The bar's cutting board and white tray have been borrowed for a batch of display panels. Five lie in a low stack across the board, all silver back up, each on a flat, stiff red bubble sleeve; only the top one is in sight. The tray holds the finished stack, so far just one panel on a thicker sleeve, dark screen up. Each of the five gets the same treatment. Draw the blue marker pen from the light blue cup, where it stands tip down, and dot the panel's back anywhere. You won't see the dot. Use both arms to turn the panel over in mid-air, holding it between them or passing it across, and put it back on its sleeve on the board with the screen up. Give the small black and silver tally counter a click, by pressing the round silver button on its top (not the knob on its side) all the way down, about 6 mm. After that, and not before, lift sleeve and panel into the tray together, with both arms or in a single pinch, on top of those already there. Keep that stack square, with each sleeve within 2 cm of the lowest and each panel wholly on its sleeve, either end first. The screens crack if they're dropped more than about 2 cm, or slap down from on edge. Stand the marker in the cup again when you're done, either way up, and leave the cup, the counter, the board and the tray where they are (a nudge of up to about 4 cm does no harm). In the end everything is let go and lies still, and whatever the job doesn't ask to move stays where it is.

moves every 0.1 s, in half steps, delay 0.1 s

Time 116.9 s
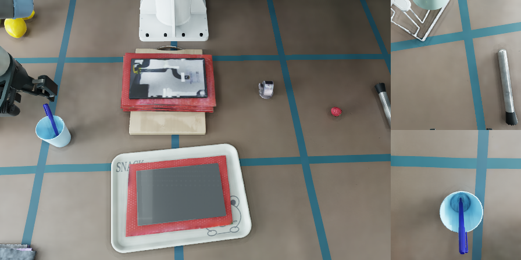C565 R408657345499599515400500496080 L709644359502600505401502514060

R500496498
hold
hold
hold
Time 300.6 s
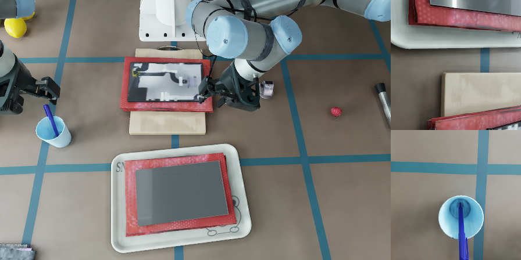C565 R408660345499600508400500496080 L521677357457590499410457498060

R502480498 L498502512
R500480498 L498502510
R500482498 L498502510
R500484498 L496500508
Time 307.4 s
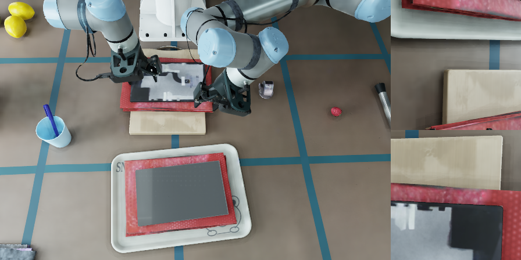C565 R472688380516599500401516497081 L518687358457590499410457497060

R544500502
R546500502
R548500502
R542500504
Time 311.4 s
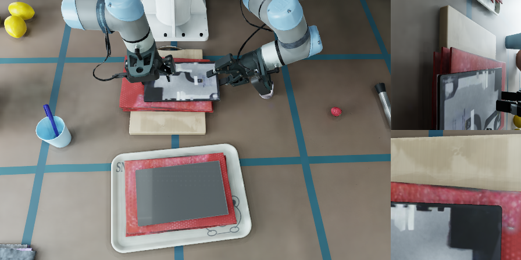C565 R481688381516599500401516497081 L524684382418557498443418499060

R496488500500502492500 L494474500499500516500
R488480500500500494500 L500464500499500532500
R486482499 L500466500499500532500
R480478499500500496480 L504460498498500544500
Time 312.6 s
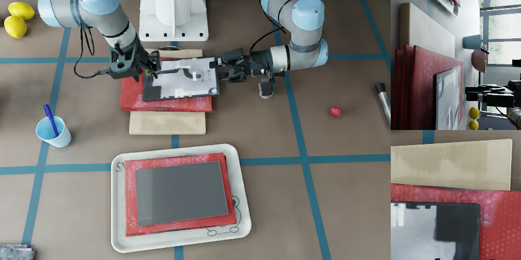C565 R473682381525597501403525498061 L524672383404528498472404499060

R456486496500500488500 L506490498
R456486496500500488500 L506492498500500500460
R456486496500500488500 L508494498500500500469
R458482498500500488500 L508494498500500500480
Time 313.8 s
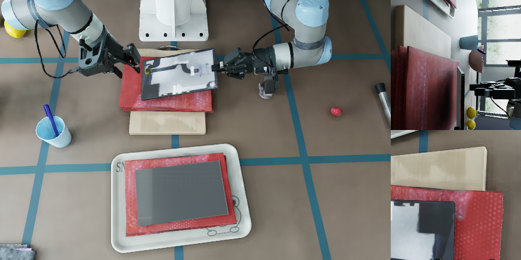C565 R461675380539592501408539498061 L525670383404527498473404499006

R492478500500500490500 L502490498
R494478500500500492500 L502492498
R494480498500500492500 L502494498
R494482498500502492500 L502496498
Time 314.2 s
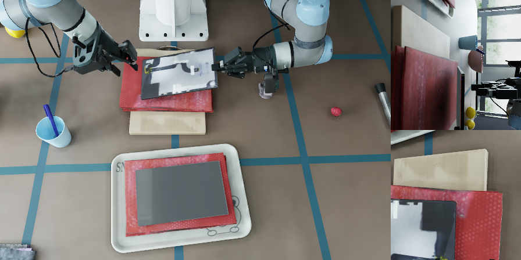C565 R461673381543590501410543497061 L525669383404527498473404499006

R494484498500502494500
R496486498500502494500
R496486498
R498488498500500496500
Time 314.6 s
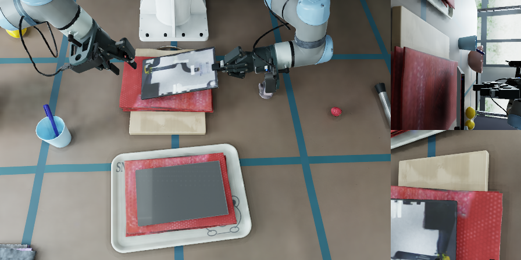C565 R460671380545589501411545498061 L525668383404527498473404499006

R498490498
R498490498500500496500
R496492498
R496492498
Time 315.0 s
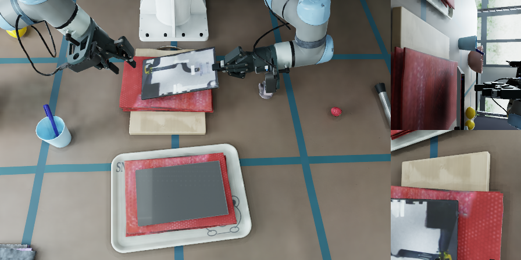C565 R460670380547588501412547498061 L525668382404527498473404499006

R496492498500500496500
R496492498
R498492500
R498492500500500496500
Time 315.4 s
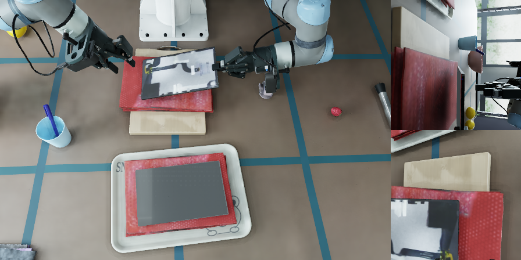C565 R460669380548588501412548498061 L525668382404527498473404499006

R498492500
R498490498
R496492498500500496500
R498494498
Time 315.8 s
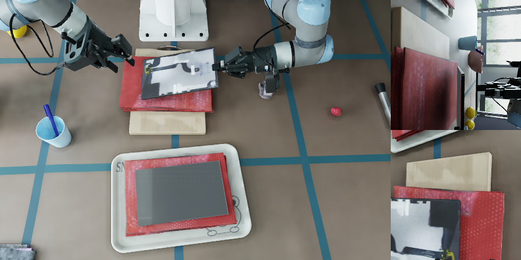C565 R459668380549587502413549498061 L525668382404527498473404499005

R498496498
hold
hold
hold
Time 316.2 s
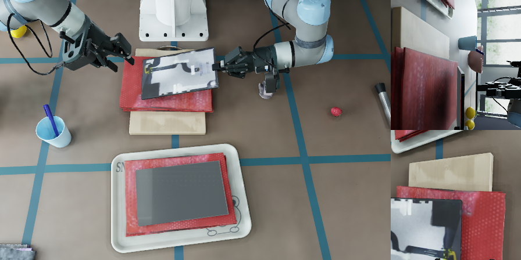C565 R460667381550586502414550498061 L525668382404527498473404499005

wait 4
R500488500500500494500 L500490500500500506495
R500476500501500486500 L498480500500500510495
R500464500501500480500 L498470500499500516495
R500458500501500476500 L498466500499498518495
R500454502501500474500 L498460500499498520495
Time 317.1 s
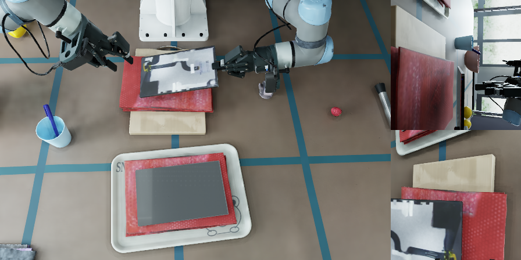C565 R459664380555583502417555498061 L525666383403523498477403499005

R500452502501500472500 L496458500499500522495
R500450502499500472500 L496456500499500522495
R500450502499500472500 L496456500499500524495
R498450500499500472500 L496458500499500524495
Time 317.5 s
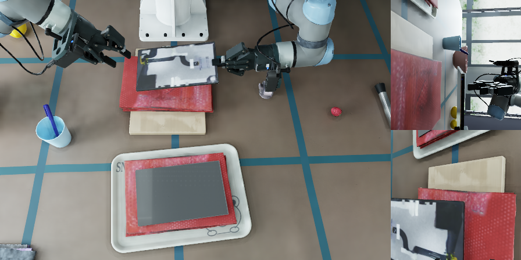C565 R459659380564577502423564498061 L524661383401514498486401500005

R498450500501500472500 L498458500499500522495
R498450500501500472500 L498460500499500522495
R498450500501500472500 L498458500499500522495
R500450502501500472500 L498458500499500522495
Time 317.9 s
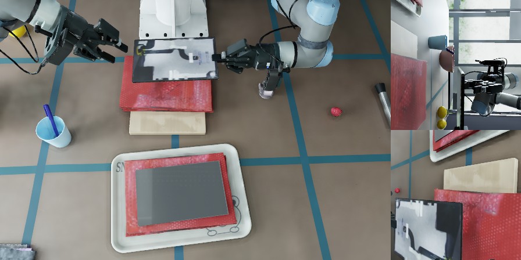C565 R459653380573569502431573499061 L523656383400504498496400500005

R500450502501500472500 L498458500499498522495
R500450502501500472500 L498460498499498522495
R498450502501500470500 L498460498499498522495
R498450500501500470500 L498460498501500522495
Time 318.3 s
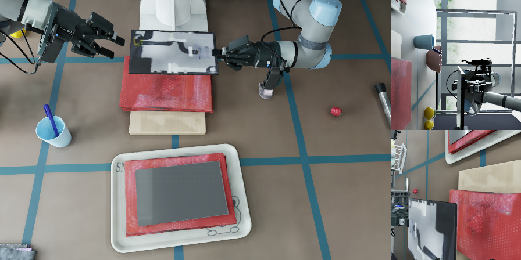C565 R459647380580560502440580499061 L523651383400495498505400501005

R498450500501500470500 L498458500501500524495
R498450500501500472500 L500458500501500524495
R498450500501500472500 L500458500499500524495
R500448500499500472500 L500458500499500522495
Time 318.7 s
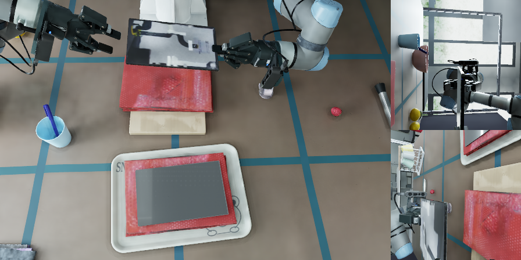C565 R459641380587550502450587500061 L522646383401485498515401500005

R500448500499500472500 L498460498499500522495
R500448500499500472500 L500470498499500516495
R500448500501500472500 L500480498500500512495
R502450500501498468500 L500488500500500506495
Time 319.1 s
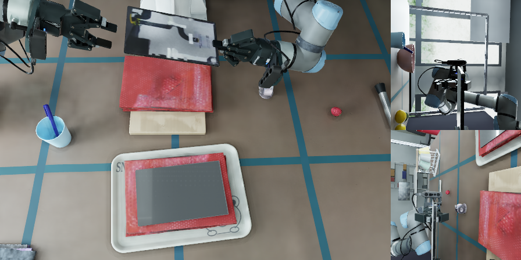C565 R458635380592539502461592499061 L522642383403477498523403501005

R506450500501498466500 L500494500
R506462500501500474500
R514470501501500480500
R522478503501500486500
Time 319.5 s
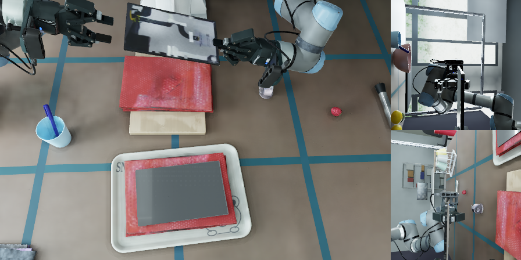C565 R459630380596528502472596500061 L522641383403476498524403501005

R524486503500500492500
R528492505
R528498503
R528502503
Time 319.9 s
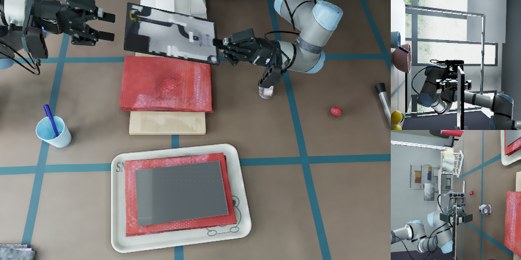C565 R461628380597525502475597500061 L522641382403476498524403501005

R524504503
R524504503
R522504503
R522504503
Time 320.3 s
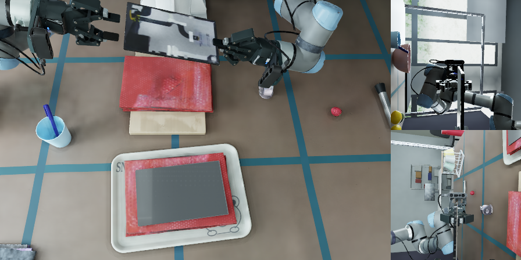C565 R464629380597524502476597500061 L522641383403476498524403501005

R522504503
R520504503
R516504505
R514504505
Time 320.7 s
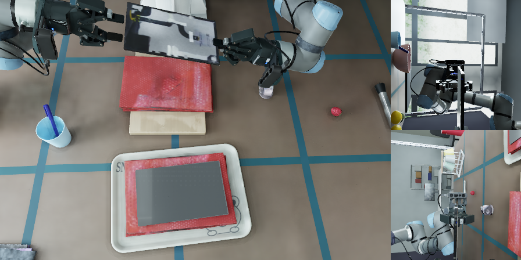C565 R466629380597524502476597500061 L522641383403476498524403501005

R514504505
R514504503
R514502503
R512502502
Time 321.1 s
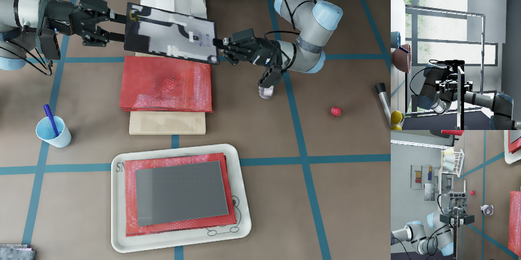C565 R468629380597524502476597500061 L522641383403476498524403501005

R512502502
R510502502
R508500502500500500460
R506498502500500500460
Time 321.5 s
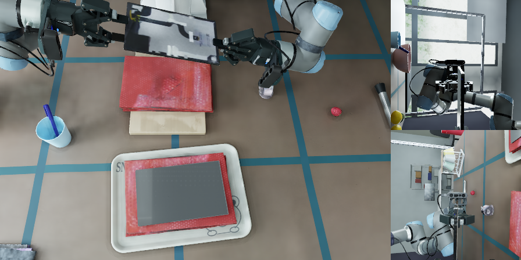C565 R469630380597524502476597500061 L522641383403476498524403501005

R504494502500500500460
R504492504
R504492504500498498460
R504492504500498498468
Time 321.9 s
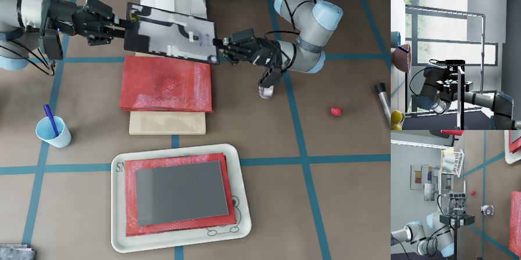C565 R469629380597525502475597500020 L522641383403476498524403501005

R502492502500498498480
R502490502500500498480
R502492500500500500488
R500492500500500500493
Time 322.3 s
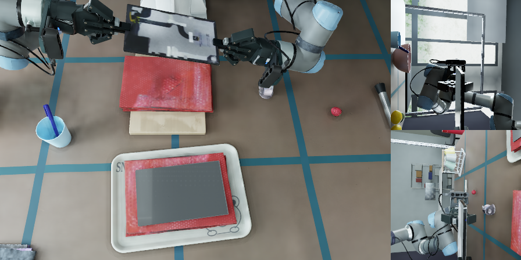C565 R469629380597524503476597500007 L522641383403476498524403501006

R502492500500500500493
R500494500500500500493
R500496500
hold
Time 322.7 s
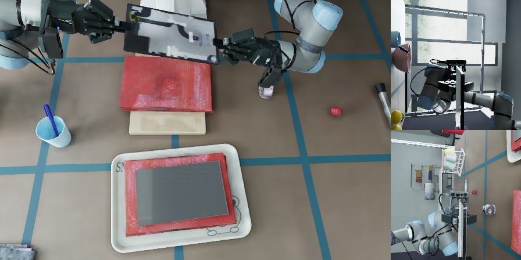C565 R469628380597524503476597500007 L522641383403476498524403501006

R500498502460490498493 L500500498462490501495
R500498502422480497493 L500500498422480499495
R500498502386472496493 L500500498386470498495
R500498502362466497493 L500500500362464497495
R500498502350462496493 L500500500350462496495
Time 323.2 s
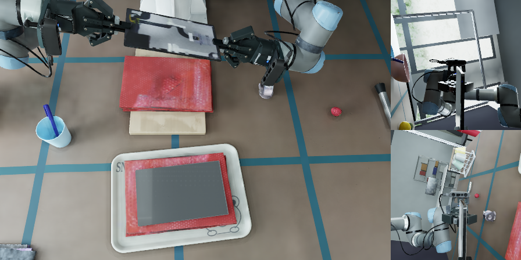C565 R469628380597524503478592466007 L522641382403476498522409534006

R500500502342460496493 L500502500344460496495
R500500502340460496493 L500502500342460496495
R500500502340460496493 L500502500340460496495
R500500502340460496493 L500502500340460496495
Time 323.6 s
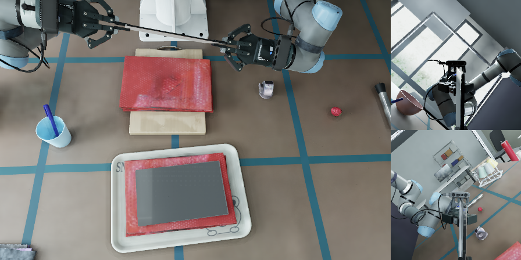C565 R469628380597524503490551415007 L522641383403476498511450586006

R500500500340460496493 L500502500340460496495
R500500500338460496493 L502502500340460496495
R500500500338460496493 L502502500340460496495
R502500500338460496493 L502502500338460496495
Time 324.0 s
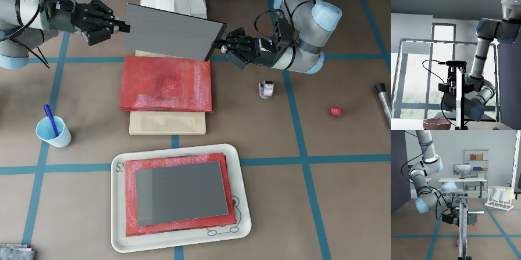C565 R469628381597525502506486401007 L522641383403476498494514599006

R502500500338460496493 L502502500338460496495
R502500500338460496493 L502502500338458496495
R500500500338458496493 L500502500338458496495
R500500502340458496493 L500502500338458496495
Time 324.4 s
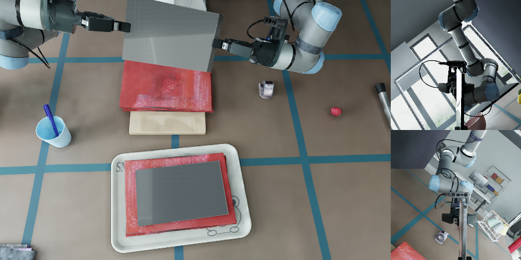C565 R469628381597525502520427434007 L522641383403476498480573566005

R500500502340458496493 L500502498340460496495
R500500502378468495493 L500502500378470495495
R500500500416478497493 L500502498418478497495
R502500500452488498493 L502502498454488498495
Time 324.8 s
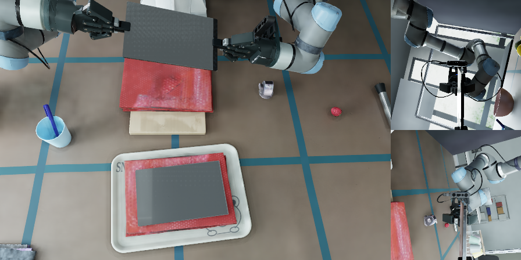C565 R469628381597525502525404490007 L522641383403476498476596510005

R502498500476494499493 L502502498476494499495
R502498500488498500493 L502500498490496500495
hold
hold
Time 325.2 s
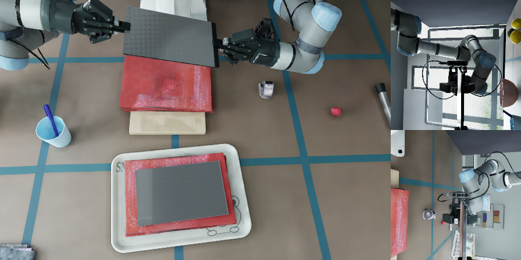C565 R469628380597525502525403500007 L522641383403476498476597499005

hold
hold
R500500504502500500533
R500502504502500500533
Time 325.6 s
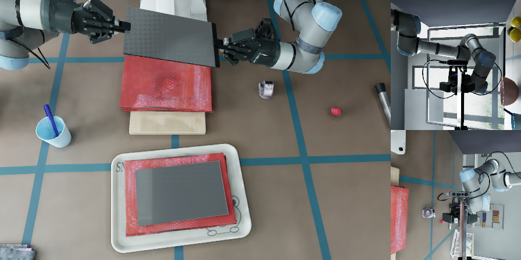C565 R469628380597525502525403501007 L522641382403476497476597499005

R500504502502500500533
R500506502502500500533
R490504500502500500523
R482500499502500500507
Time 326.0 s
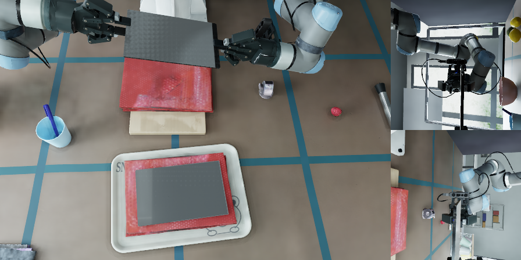C565 R469628381597524502524403501040 L523641382403476497476597500005

R474498497
R468494497
R464490495
R462488495
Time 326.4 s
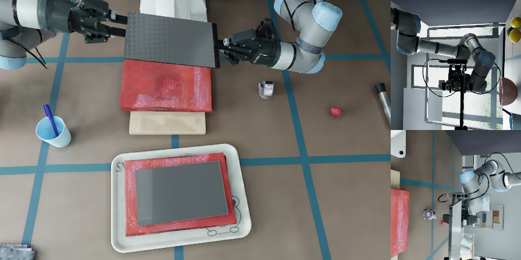C565 R466628381597524503524403500040 L522641382403476497476597500005

R462488495 L494510502498502492495
R462488495 L490522502499502484495
R470490495538510501500 L486532501499502476495
R480494495576520501500 L484536499499502470495
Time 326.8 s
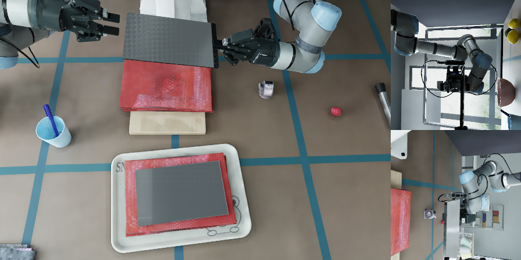C565 R462626381597524503524403499040 L521643383402480498480598500005

R488496496612528502500 L482540499499502468495
R494498496636534503500 L482542499499502466496
R496500496650538504500 L482542499499502466496
R496500496656540504500 L484542499501502466496
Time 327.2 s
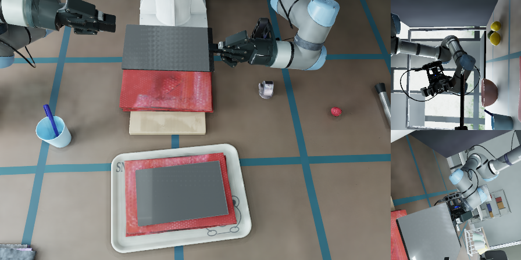C565 R461626381597524503522415452040 L519648383400493499493600500005

R496502496658540504500 L484542499501502466495
R498500496660540504500 L484542499501502468496
R498500498660540504500 L484542499499502468495
R500500498660540504500 L484542499499502468496
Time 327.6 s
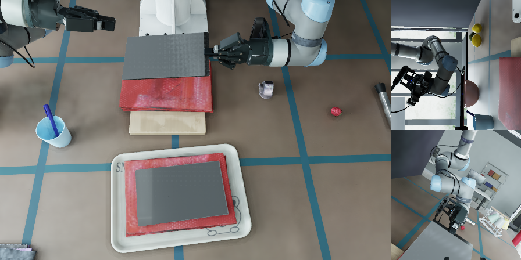C565 R461625381597524503511465407040 L517653383400507500507600500005

R500502498660540506500 L484542497499502466495
R500502498660540506500 L484542497499502466495
R500502498662540504500 L484542497501502466496
R500502498662540504500 L484542499501502466496
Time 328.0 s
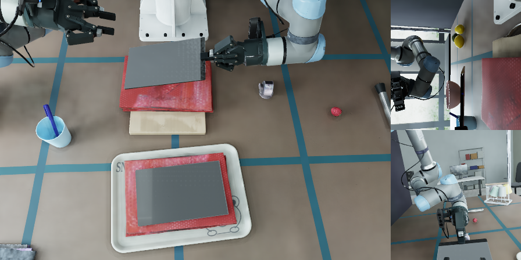C565 R461625381597524503495531405040 L515658384402521501521598500005

R500502498662540504500 L488538500501500474496
R500502498660540504500 L492534500501500482496
R500502498660540504500 L498532498500500490496
R498502498660540504500 L500530500
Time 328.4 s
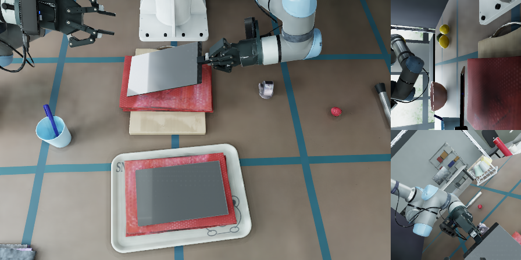C565 R461625380597524503481583448040 L513662384405530502530595500005

R496514500622532513526 L502530500
R492526500583524521526 L502530500
R490538500547516528526 L502528498
R486544499523510533526 L502530498
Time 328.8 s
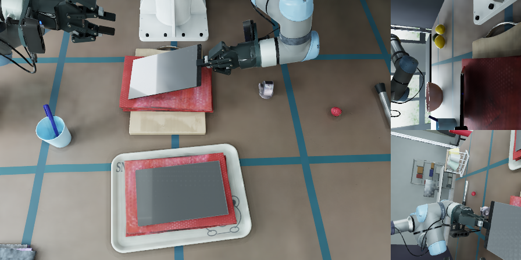C565 R460627381596528503472596495052 L513666384405531502531595500005

R484546499509506534514 L500524498500498498540
R484548499505504536500 L500520498500498498540
R484548499501502536500 L498516498500498500540
R484548499501502536500 L498514500500498500540
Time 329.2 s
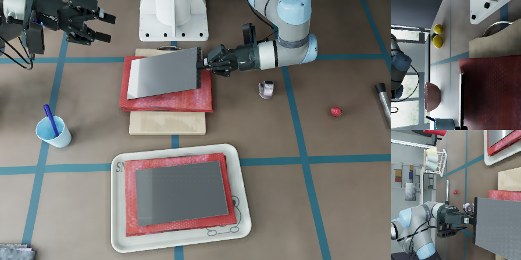C565 R459633381591541502459591500066 L513668384405531502531595500018

R484548497499502536500 L498512500500500504540
R484550499499502536500 L496512500500500508528
R484550499499502538500 L496520498500500494516
R484550501501502538500 L498530498501500478516
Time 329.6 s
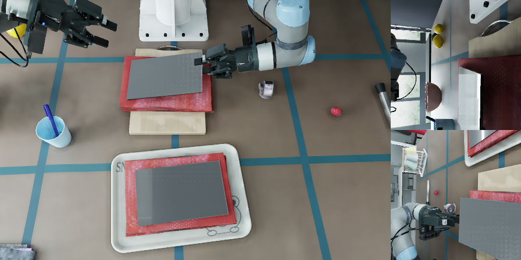C565 R457638381584554501446584500066 L512669384404529502529596499057

R484550501501500538500 L498540498500498460500
R482550501501500538500 L498546500500500446500
R482550501501500536500 L498550500498500438500
R482550501501502536500 L498548500498500434500
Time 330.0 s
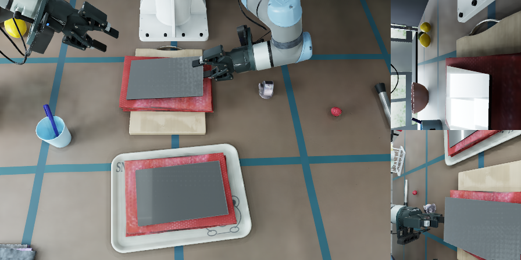C565 R455644381574567501433574501066 L511674384411545501545589499061

R482550501501502536500 L500548500499500430500
R484550501499502536500 L502548500499500430500
R484550501499502538500 L502538502500500446500
R486548501499500538500 L504526502499500462500
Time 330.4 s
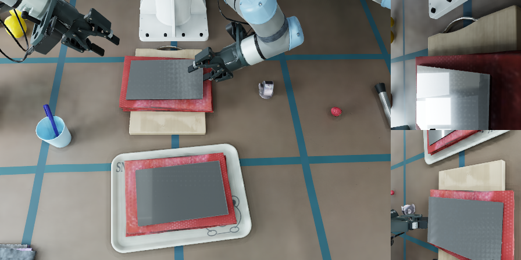C565 R453650381563577500423563501066 L511680383427568501568573499061

R488548502499500538500 L508516500501500478500
R488548502501500538500 L512510500500500488500
R492548502501500536500 L516506499
R494548502501500532500 L518504499
